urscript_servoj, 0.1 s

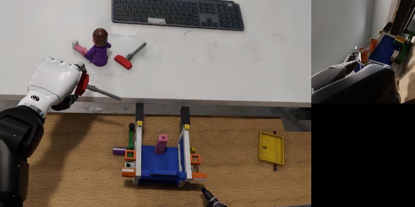R joints 9 -12 35 7 79 -5 -4, 304 -41 -43, 73 49 47, 55 0 -84, 22, tips -22 93 166, -23 137 174, -27 102 120, -46 104 116, -64 103 111. L joints -20 26 5 0 59 -25 -17, 488 267 94, 54 -31 -78, 75 -24 62, 50, tips -6 83 166, -6 149 177, 7 99 121, 26 105 118, 44 109 116. Camera 8 192 713, 57 -13 -81, -2 -99 14
servoj([0.1628, -0.2023, 0.6187, 0.1159, 1.3717, -0.0802, -0.0759]) # right
rq_move(195) # right
set_thumb([-0.022, 0.093, 0.166]) # right
set_index([-0.023, 0.137, 0.174]) # right
set_middle([-0.027, 0.102, 0.120]) # right
set_ring([-0.046, 0.104, 0.116]) # right
set_little([-0.064, 0.103, 0.111]) # right
servoj([-0.3442, 0.4573, 0.0874, -0.0058, 1.0294, -0.4438, -0.3017]) # left
rq_move(118) # left
set_thumb([-0.006, 0.083, 0.166]) # left
set_index([-0.006, 0.149, 0.177]) # left
set_middle([0.007, 0.099, 0.121]) # left
set_ring([0.026, 0.105, 0.118]) # left
set_little([0.044, 0.109, 0.116]) # left

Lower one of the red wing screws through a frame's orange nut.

rq_move(179) # right
servoj([-0.3430, 0.5870, -0.0611, -0.0101, 1.0204, -0.4520, -0.1516]) # left
rq_move(255) # left
set_thumb([-0.006, 0.082, 0.166]) # left
set_middle([0.007, 0.099, 0.122]) # left
